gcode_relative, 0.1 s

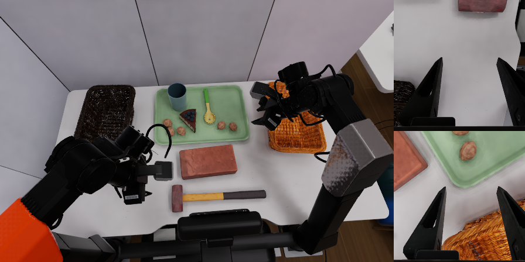R 368 -194 164, 28 45 -85, 86 -52 0, 49. L 174 161 185, 4 -27 -96, -100 0 -4, 54. Camera 50 29 766, 42 -3 -91, -7 -100 0

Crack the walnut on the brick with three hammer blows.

M2
